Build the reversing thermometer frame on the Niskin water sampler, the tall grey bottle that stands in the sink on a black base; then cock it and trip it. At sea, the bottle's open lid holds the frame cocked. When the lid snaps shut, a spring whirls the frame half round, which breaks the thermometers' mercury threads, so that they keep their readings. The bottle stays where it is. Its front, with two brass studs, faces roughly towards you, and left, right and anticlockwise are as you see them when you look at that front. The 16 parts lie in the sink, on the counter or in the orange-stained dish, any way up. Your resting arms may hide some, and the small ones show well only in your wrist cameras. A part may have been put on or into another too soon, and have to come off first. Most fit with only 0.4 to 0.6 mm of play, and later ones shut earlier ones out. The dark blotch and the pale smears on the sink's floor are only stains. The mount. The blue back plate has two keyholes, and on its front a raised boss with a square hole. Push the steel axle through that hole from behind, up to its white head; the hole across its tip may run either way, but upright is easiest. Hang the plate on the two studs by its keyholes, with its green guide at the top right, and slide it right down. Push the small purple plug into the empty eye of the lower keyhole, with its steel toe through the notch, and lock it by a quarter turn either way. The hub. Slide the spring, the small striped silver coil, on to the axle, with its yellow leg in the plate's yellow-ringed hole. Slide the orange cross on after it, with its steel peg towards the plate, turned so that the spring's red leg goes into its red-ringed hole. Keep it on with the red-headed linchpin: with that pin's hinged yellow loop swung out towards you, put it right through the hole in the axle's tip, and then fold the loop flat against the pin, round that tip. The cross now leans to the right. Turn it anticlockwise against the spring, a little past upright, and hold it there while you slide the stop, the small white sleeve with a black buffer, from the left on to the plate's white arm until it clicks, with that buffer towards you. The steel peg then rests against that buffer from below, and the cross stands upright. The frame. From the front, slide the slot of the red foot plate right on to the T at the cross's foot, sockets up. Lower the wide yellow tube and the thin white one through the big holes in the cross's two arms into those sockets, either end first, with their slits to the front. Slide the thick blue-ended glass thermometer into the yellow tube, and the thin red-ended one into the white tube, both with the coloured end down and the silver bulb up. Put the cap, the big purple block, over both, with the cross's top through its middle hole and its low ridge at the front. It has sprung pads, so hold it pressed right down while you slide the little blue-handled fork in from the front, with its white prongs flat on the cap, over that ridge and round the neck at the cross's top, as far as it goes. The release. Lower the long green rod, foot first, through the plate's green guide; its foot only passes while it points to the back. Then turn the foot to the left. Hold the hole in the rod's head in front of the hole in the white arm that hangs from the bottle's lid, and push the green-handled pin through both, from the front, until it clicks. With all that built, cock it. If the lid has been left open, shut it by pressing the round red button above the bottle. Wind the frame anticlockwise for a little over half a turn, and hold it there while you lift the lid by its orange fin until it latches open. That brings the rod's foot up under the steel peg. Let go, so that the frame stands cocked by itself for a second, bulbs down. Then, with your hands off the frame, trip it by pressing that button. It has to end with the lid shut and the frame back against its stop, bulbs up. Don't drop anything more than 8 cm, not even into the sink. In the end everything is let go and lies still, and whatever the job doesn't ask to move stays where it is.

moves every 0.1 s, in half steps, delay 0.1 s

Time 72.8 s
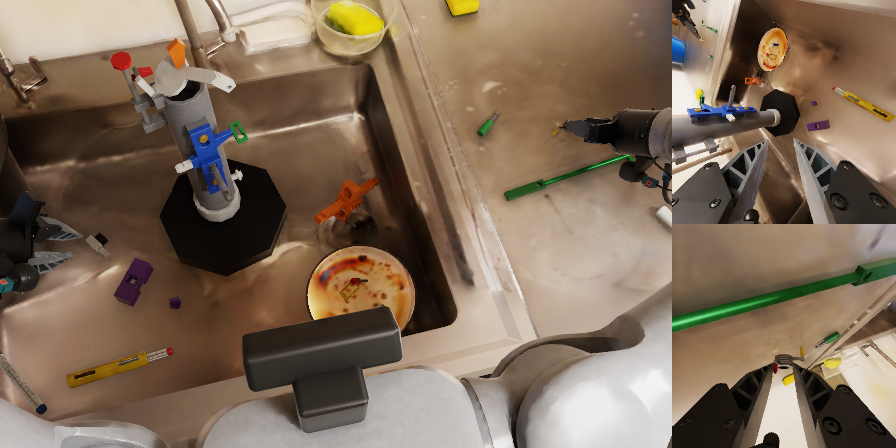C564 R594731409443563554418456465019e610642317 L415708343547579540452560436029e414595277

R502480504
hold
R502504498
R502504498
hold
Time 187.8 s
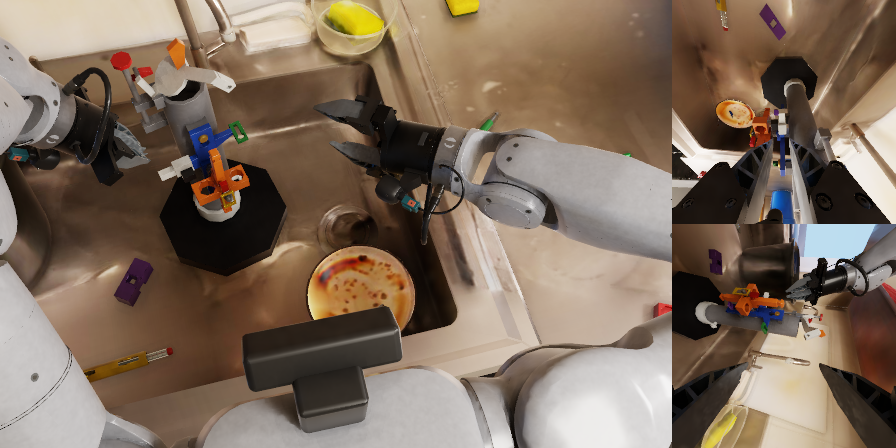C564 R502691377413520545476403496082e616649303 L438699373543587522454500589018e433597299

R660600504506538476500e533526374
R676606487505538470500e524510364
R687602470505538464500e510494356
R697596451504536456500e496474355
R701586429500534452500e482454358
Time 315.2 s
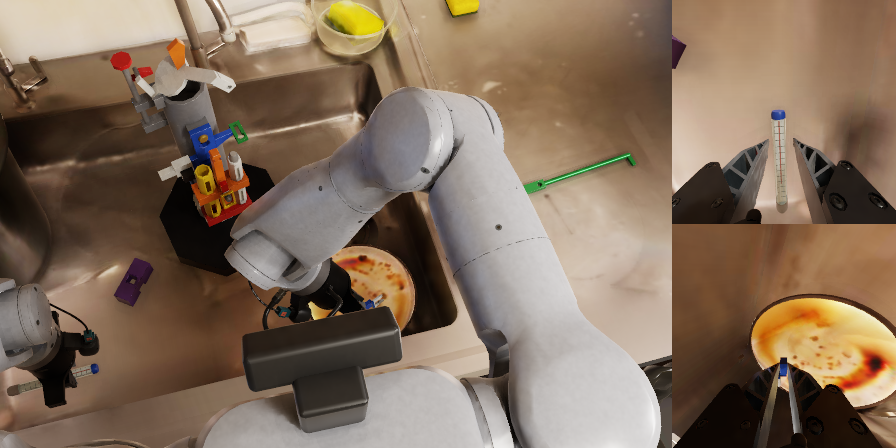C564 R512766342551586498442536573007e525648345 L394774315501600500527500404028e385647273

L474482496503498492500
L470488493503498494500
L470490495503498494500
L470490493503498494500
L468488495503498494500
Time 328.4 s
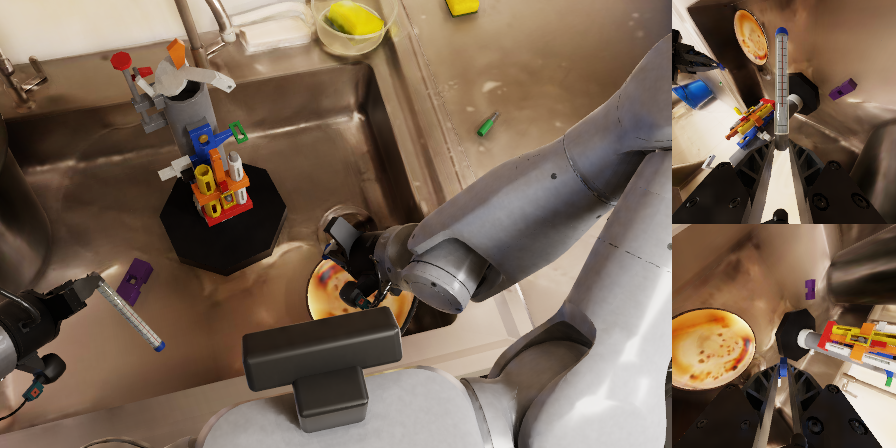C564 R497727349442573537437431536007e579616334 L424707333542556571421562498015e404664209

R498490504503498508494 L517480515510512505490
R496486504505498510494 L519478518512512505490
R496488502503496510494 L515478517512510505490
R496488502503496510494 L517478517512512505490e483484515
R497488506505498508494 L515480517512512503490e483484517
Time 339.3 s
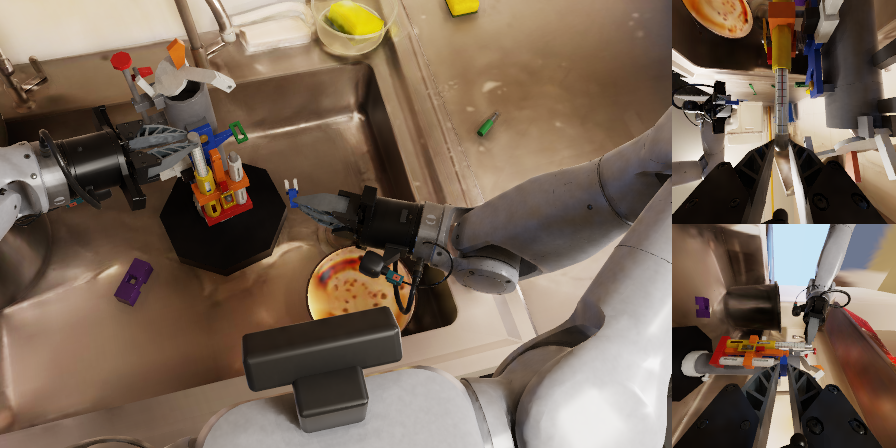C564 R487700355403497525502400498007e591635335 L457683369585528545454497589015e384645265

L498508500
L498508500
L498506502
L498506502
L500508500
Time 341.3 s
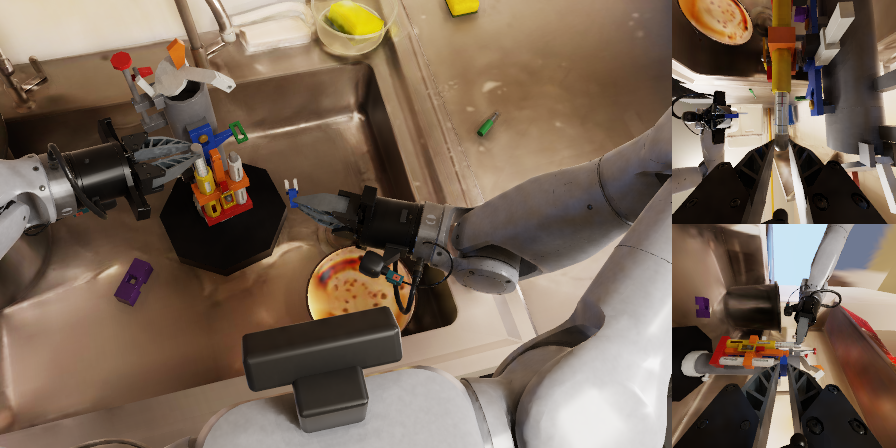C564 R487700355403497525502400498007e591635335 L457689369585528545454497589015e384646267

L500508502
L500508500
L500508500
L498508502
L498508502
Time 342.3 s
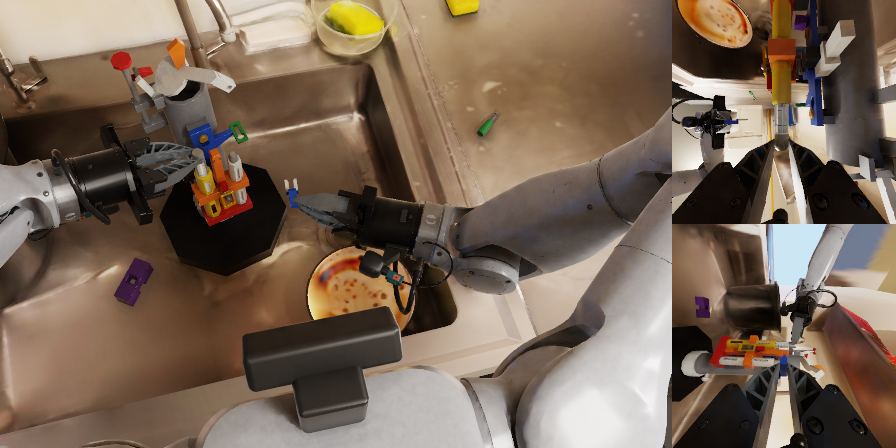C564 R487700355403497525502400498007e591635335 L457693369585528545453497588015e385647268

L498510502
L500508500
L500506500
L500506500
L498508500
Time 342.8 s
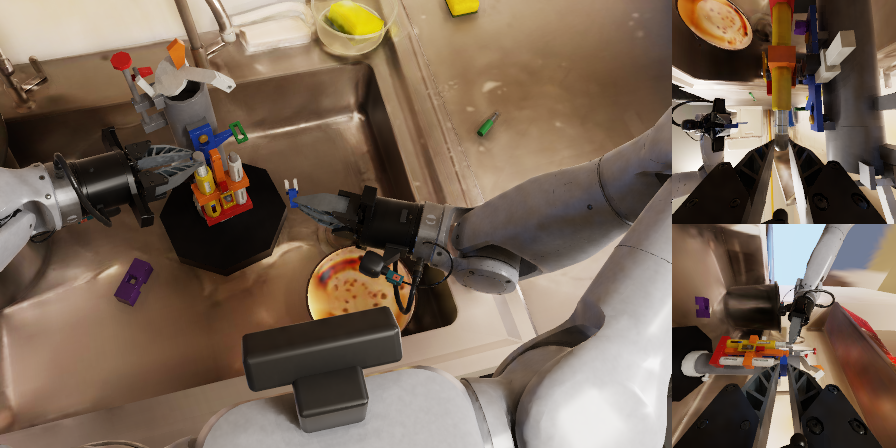C564 R487700355403497525502400498007e591635335 L456694369585528545454497588015e385647269

L498508500
L500510502
L500510502
L500506500
L498506500
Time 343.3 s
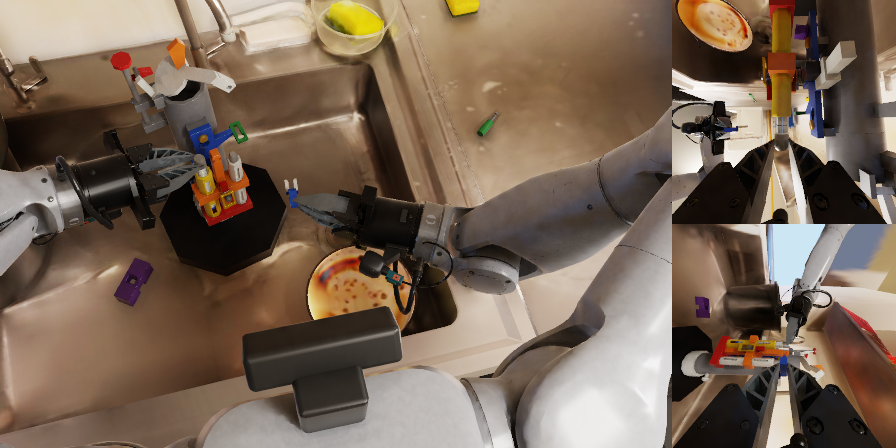C564 R487700355403497525502400498007e591635335 L456696369585528545454497589015e385647270

L498508500
L498510500
L500510500
L500510502
L500508500
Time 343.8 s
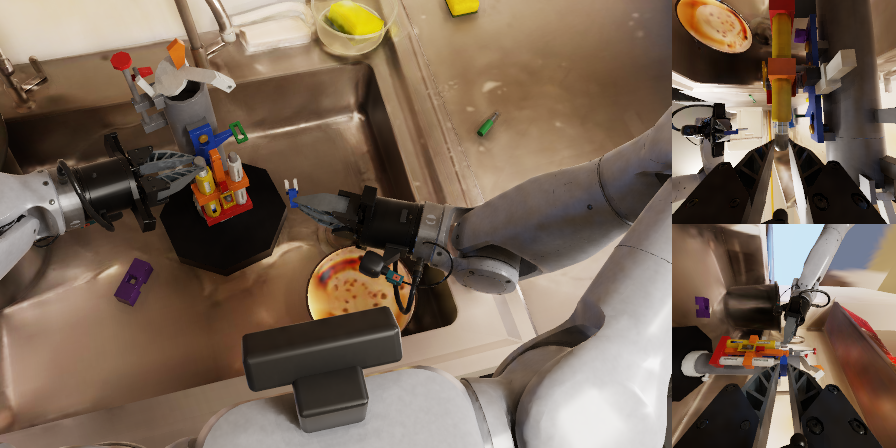C564 R487700355403497525502400498007e591635335 L456698369585528545454497588015e385647270

L498506500
L498508500
L498510500
L500510500
L500510500
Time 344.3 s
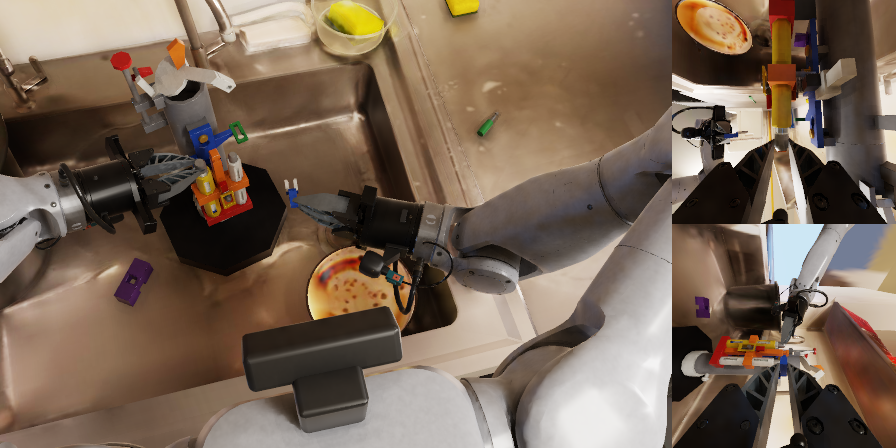C564 R487700355403497525502400498007e591635335 L456699369585528545453497588015e385648271

L500508500
L498508500
L498508500
L500510500
L500510500
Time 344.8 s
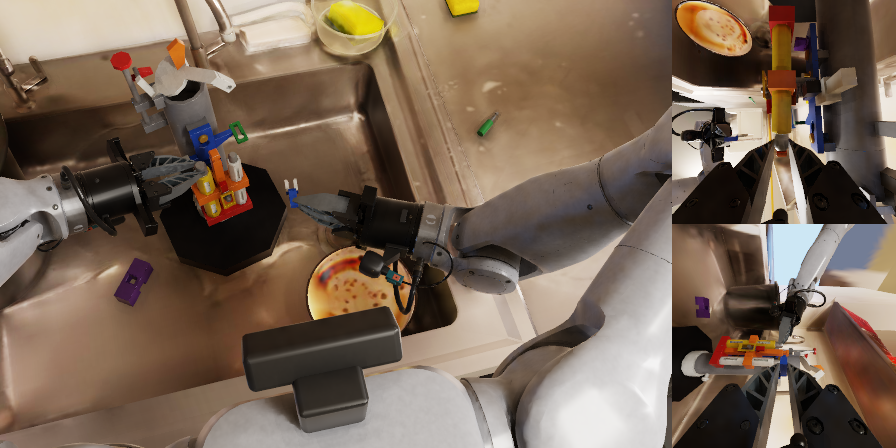C564 R487700355403497525502400498007e591635335 L456701369585528545453497588015e385648271

L498510500
L498508500
L500506500
L500504500
L498504500
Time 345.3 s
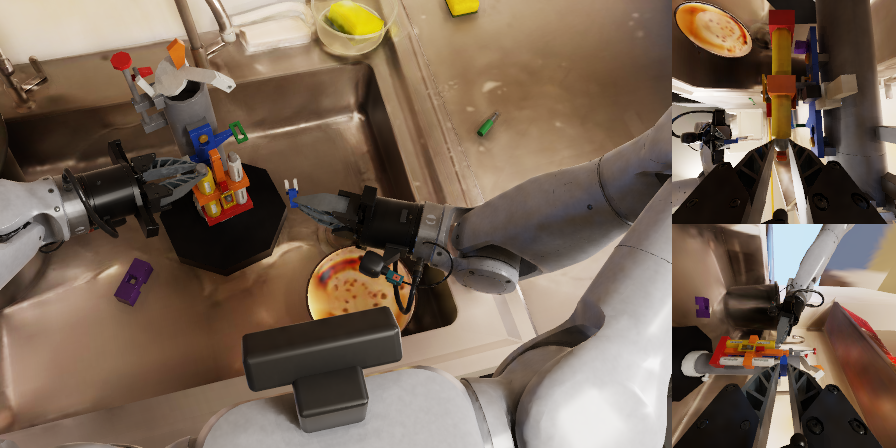C564 R487700355403497525502400498007e591635335 L456702369585528545453497588015e385648272

L498504500
L498504500
L498504500
L498504500
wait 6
L500500500
L500500500498500500514
L500502500498500500509
L500500500500500500506
L504492500
L504492500
L504492500
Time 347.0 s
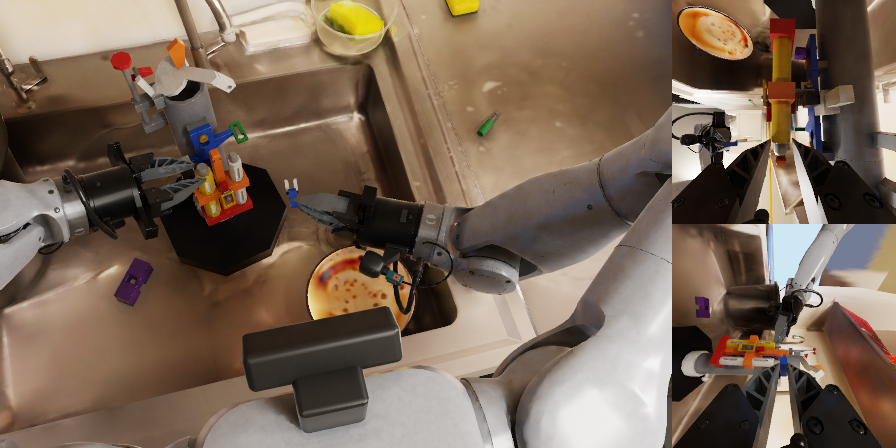C564 R487700355403497525502400498007e591635335 L456703369584529545453498588024e385648271

L494488495
L483484490
L477482488
L477482490
L475482490
L475482490
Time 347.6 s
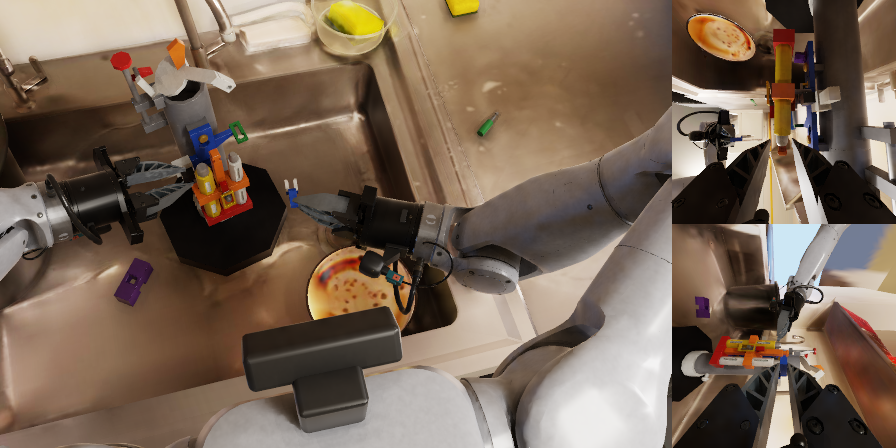C564 R487700355403497525502400498007e591635335 L451701366585529545454498589024e384648267

L481484492
L484444505496500502500
L483404515490500505500
L489370529495498506500
L497368532495498506500
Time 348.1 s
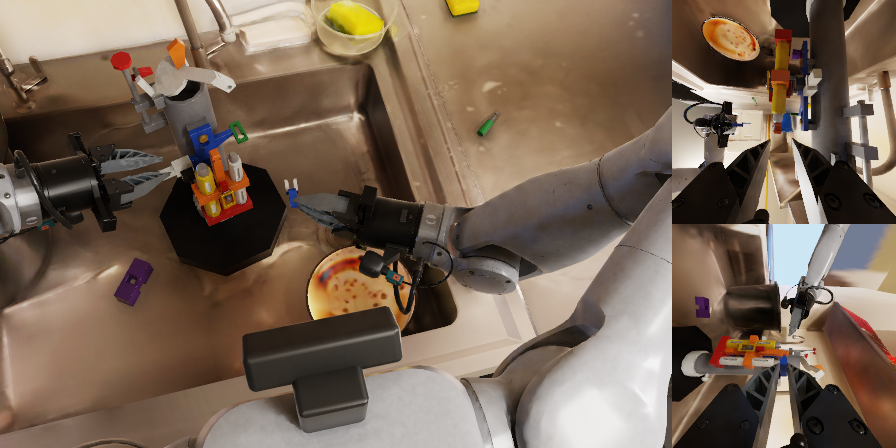C564 R487700355403497525502400498007e591635335 L445688367583536543452504588024e384645264

L499368530494500505475
L499370530494502505475
L499372530494500505489
L499374530491500507500e519436538
L502418518e514454525
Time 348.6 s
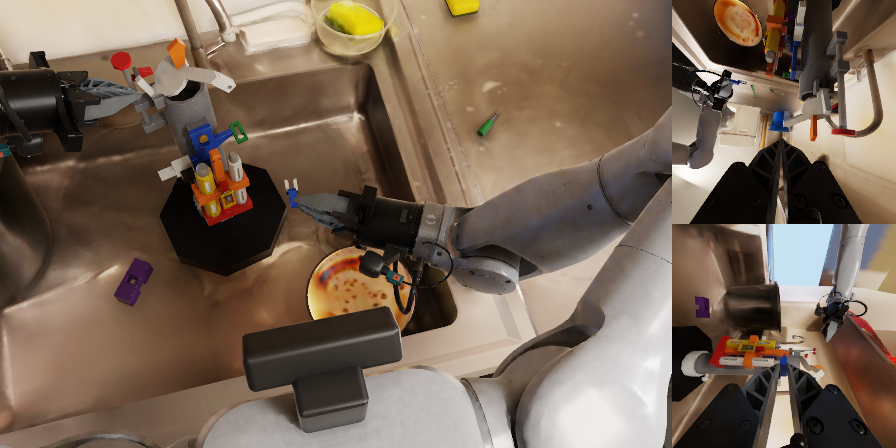C564 R487700355403497525502400498007e591635335 L444659374580545539451512586000e386637268

L503466508
L504494498
L504492498
L504492498
L504492498
L504492498
L504492498
L504494498
L504494500
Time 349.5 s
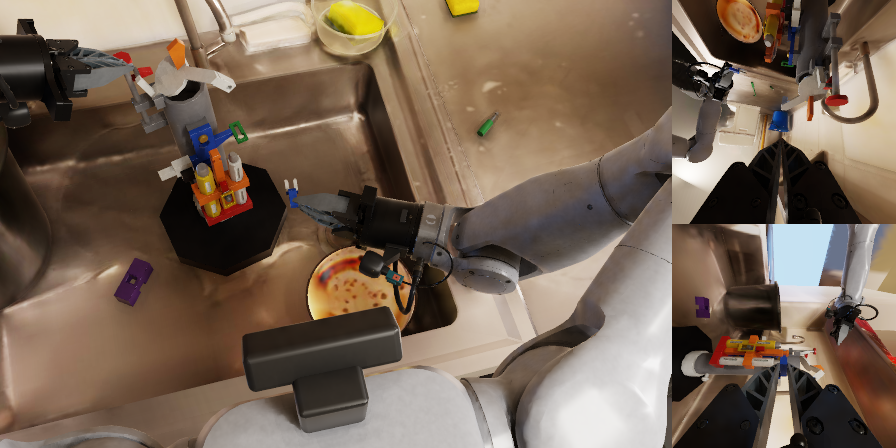C564 R487700355403497525502400498007e591635335 L444655375580546539451511586000e387633271

L502496500
L502496500
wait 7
L500478498
L500458500
L500438502
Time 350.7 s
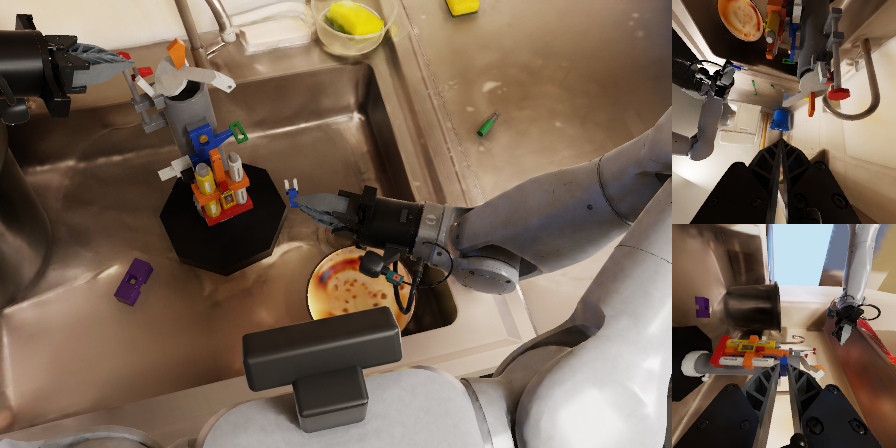C564 R487700355403497525502400498007e591635335 L444651375580545539451511587000e388632271

L500432502
L500458500
L500488500
hold
hold
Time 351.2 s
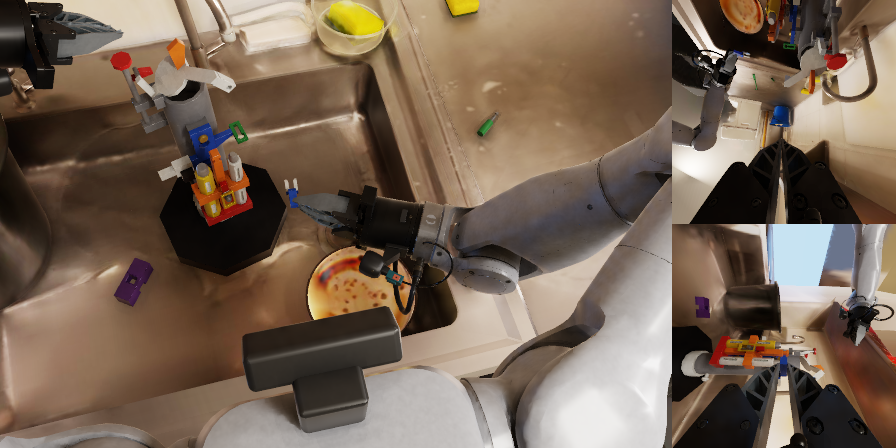C564 R487700355403497525502400498007e591635335 L445642375580545539451510587000e390627274

hold
L505510506496498502500e503494506
L518530526485492509500e516472523
L528554543472486524500e536440545
L522574550465478537500e557416555
L496578548464470549500e576404553
L461572539467464557500e587402542
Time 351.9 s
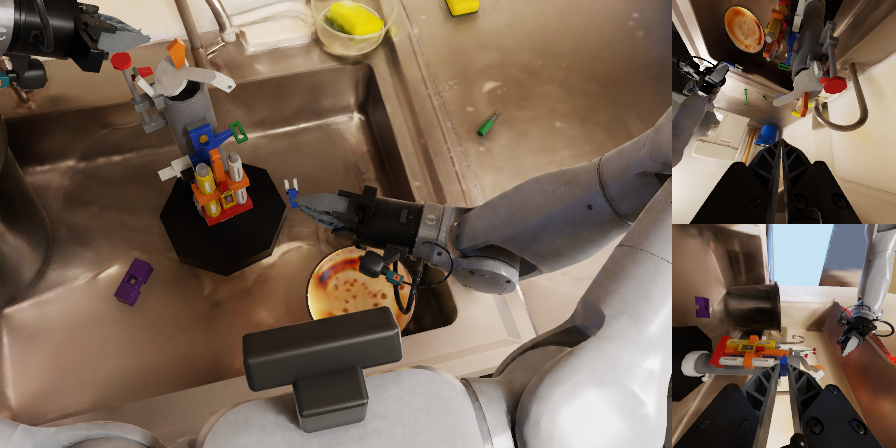C564 R487700355403497525502400498007e591635335 L448657385560571537434518573000e399615281

L433546526477462558500e590412528
L425522514484466551500e577430515
L445502505491478533500e552458506
L476496504499492514500e522482502
L494498503
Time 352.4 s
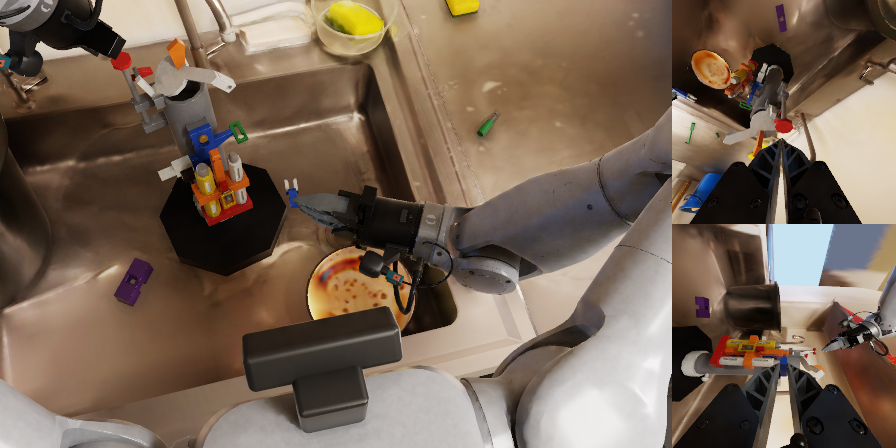C564 R487700355403497525502400498007e591635335 L435663388523591536416500554000e414600286

hold
hold
hold
L500510502
L500524502
L502522498e516490505
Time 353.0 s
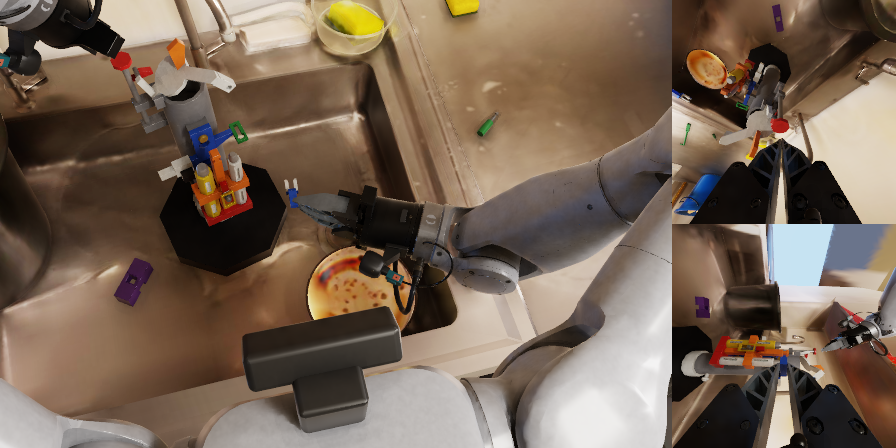C564 R487700355403497525502400498007e591635335 L435666389523590537415500553000e415599286

L500518498e522486504
L496514498
L498516498
L500512500
L500512498e516492503
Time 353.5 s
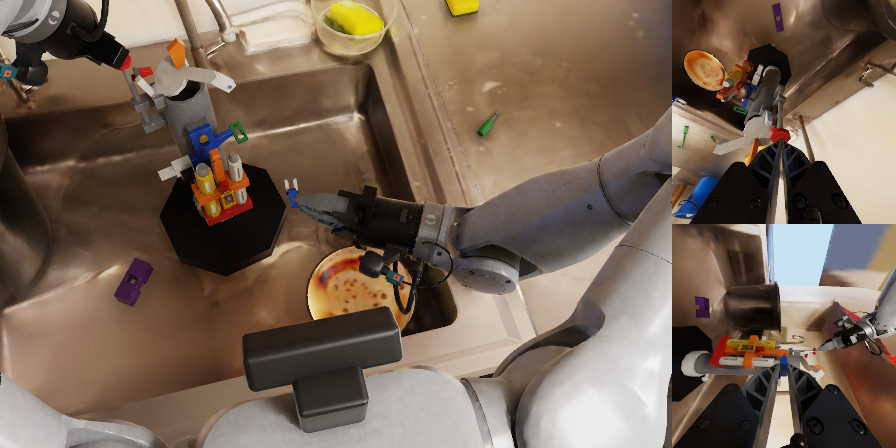C564 R487700355403497525502400498007e591635335 L434669389522590536416499554000e417598287

L500514498e518490504
L498508498
L500504498
L500494498
L500486498
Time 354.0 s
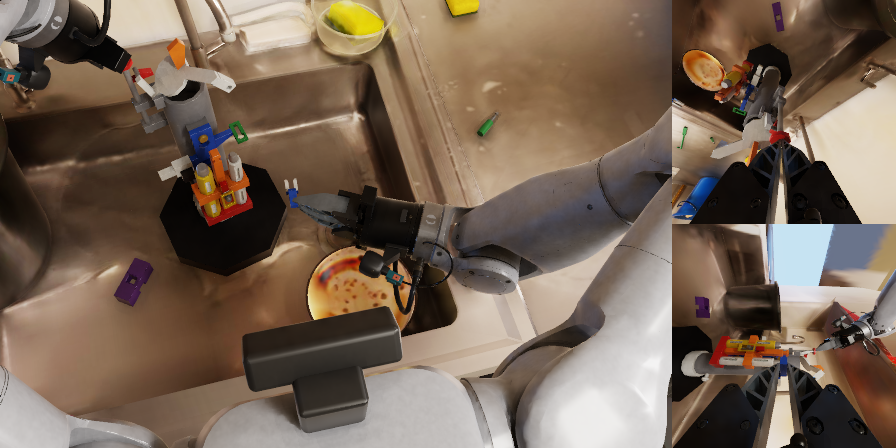C564 R487700355403497525502400498007e591635335 L435670389523590536416500554000e420596287

L498462500
L498444500
L500426502e539476495
L500416502e546474498
L496446504
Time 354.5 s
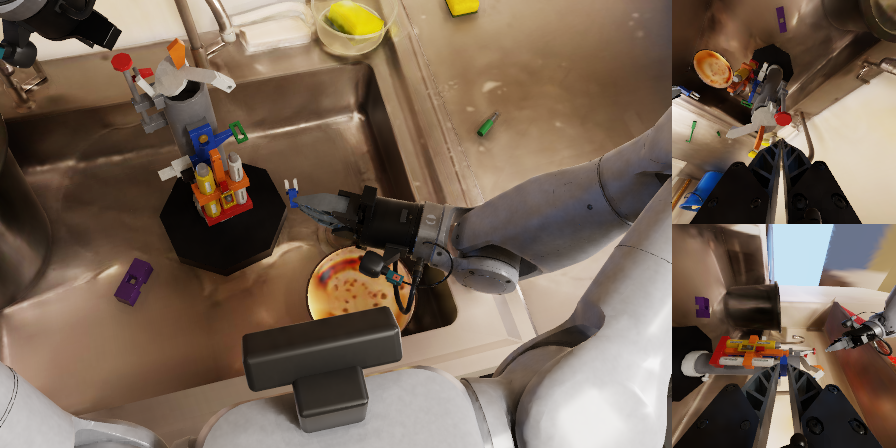C564 R487700355403497525502400498007e591635335 L435654389523590536416500554000e424593286

L494482503
hold
hold
hold
L500504500498498502500
L500506500
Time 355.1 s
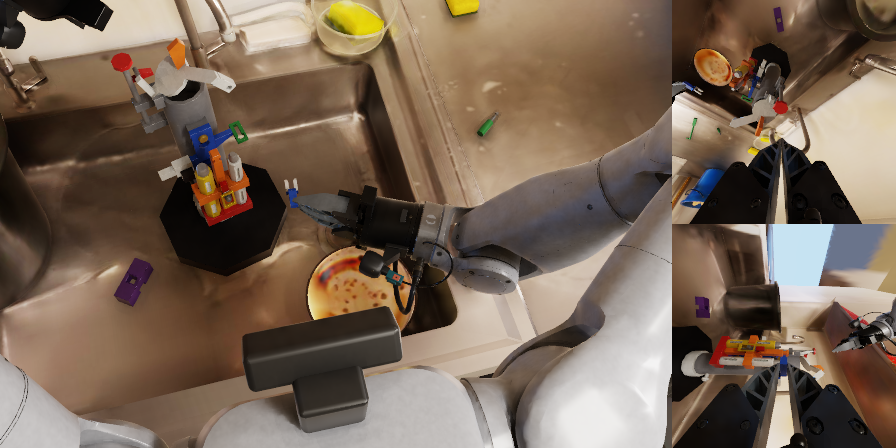C564 R487700355403497525502400498007e591635335 L434653389522591536415500553000e426592286

L500508500
L500508500
L502510498e516492501
L500510500e520492502
L498508498
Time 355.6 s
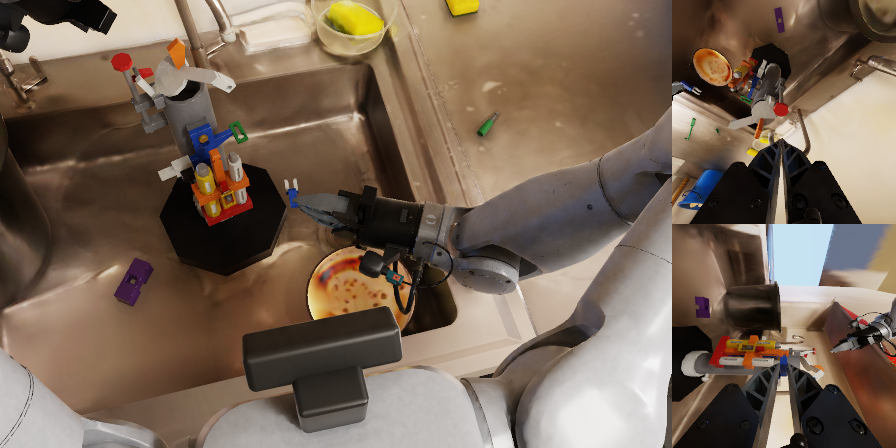C564 R487700355403497525502400498007e591635335 L434655389522591536415500553000e428591287

L500506498
L502506500
L500508500
L500508500
L500510498e512496501
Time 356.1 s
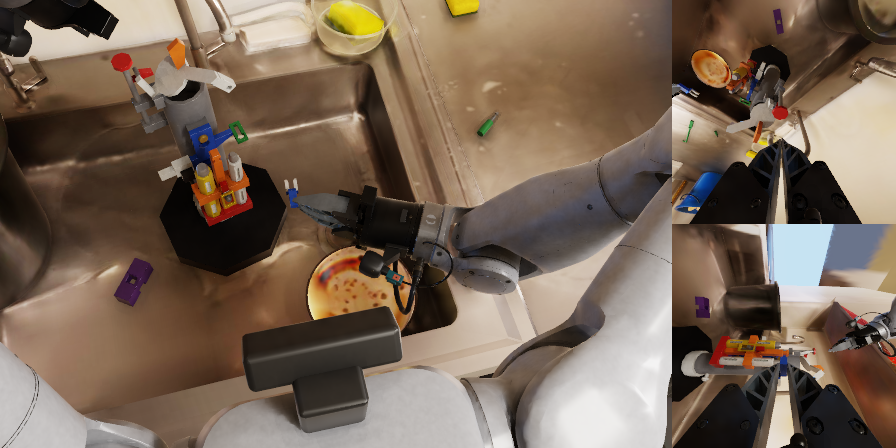C564 R487700355403497525502400498007e591635335 L434657389521591536415499553000e429591287

L500510500e512496501
L500508498
L502506498
L500508500
L500508500
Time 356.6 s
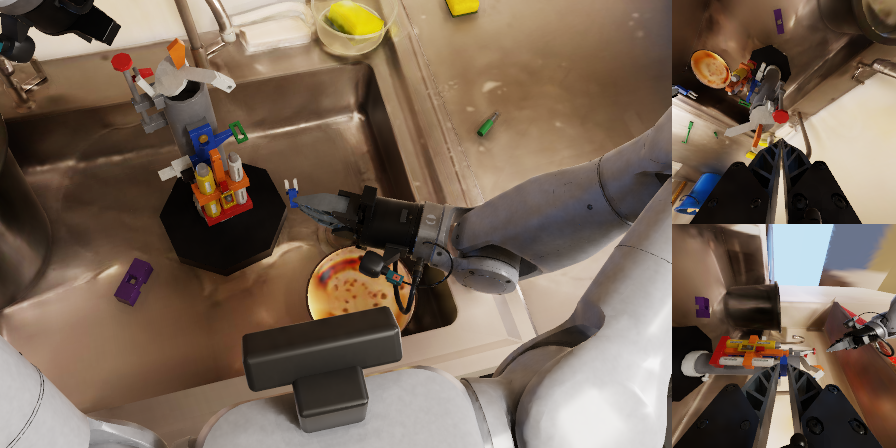C564 R487700355403497525502400498007e591635335 L434659389521591536415499553000e430591287

L500508500
L500510500
L500510500
L500510498
L500508498
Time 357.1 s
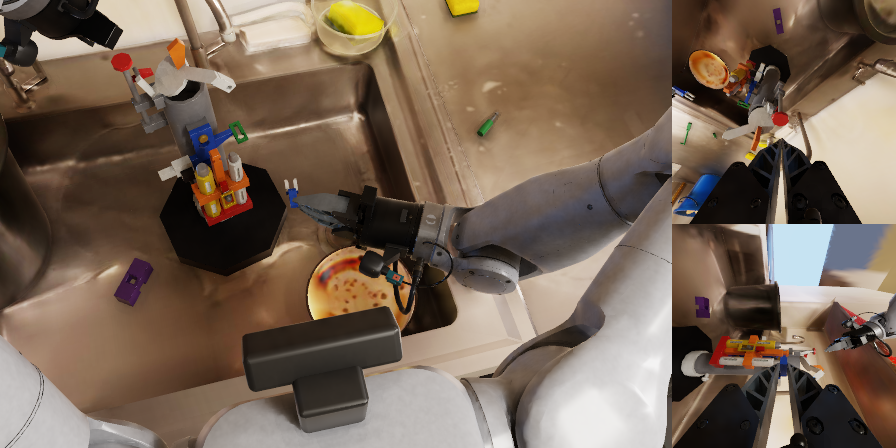C564 R487700355403497525502400498007e591635335 L434661389521591536415499553000e430591288

L500508500
L500508500e508498503
L500510500e508498503
L500510498
L502508498
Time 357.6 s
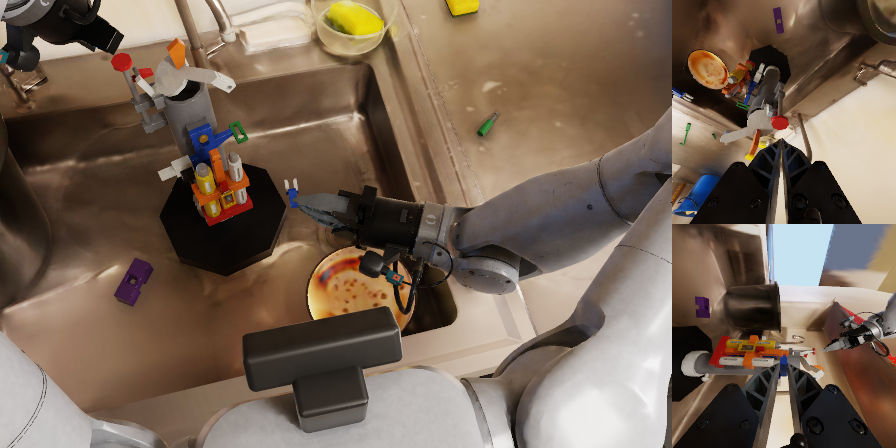C564 R487700355403497525502400498007e591635335 L434663389522591536415499553000e431591288

L502508500
L500508500
L500510500
L502510500
L500510500
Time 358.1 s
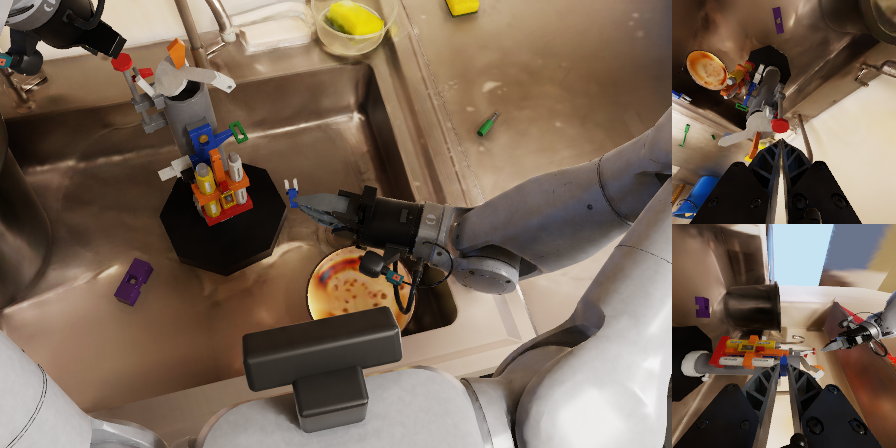C564 R487700355403497525502400498007e591635335 L434665389521591536415499553000e430591288

L500510498
L500510498
L500508500
L500508500
L500508500
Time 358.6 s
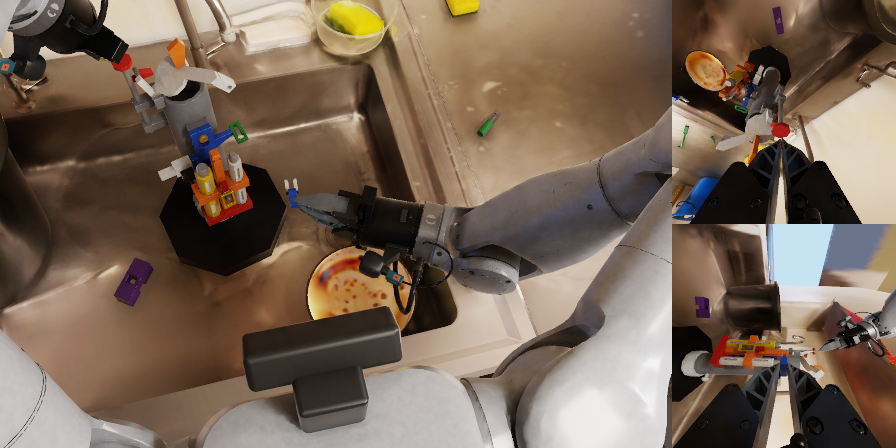C564 R487700355403497525502400498007e591635335 L434666389521591536415499553000e430591289

L500510500
L500510500
L502510498
L502508498
L500508500
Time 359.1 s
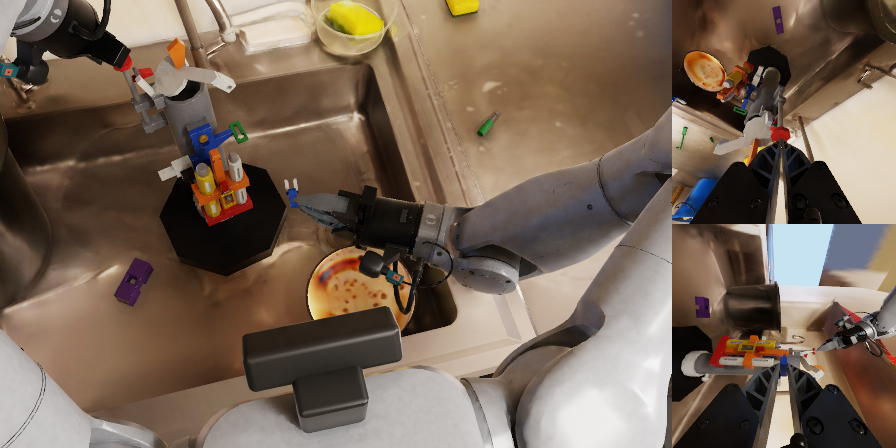C564 R487700355403497525502400498007e591635335 L434668389521591536415499553000e430592289

L500508500
L500508500
L502508500
L500506500
L500508498
